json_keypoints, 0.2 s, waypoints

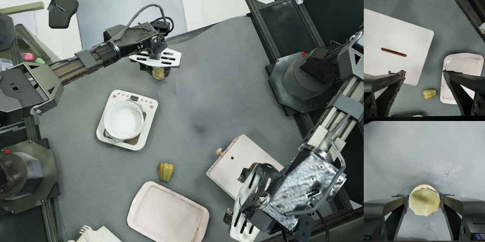R -186 26 26, 0 1 -100, 51 86 1, 39. L 241 98 183, 0 -1 -100, 72 -69 1, 60. Camera 150 -3 756, -21 6 -98, 33 95 -1
{"right": {"points": [-186.1, 25.1, 146.2, -201.1, 0.8, 25.9, -171.0, 51.9, 26.5]}, "left": {"points": [241.3, 99.8, 302.8, 270.2, 70.6, 183.1, 212.1, 126.0, 182.5]}}

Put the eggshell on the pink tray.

{"right": {"points": [-186.2, 26.2, 151.0, -191.2, 18.7, 30.9, -181.1, 36.0, 31.1]}, "left": {"points": [241.2, 99.7, 302.5, 270.1, 70.6, 182.8, 211.8, 126.1, 182.3]}}
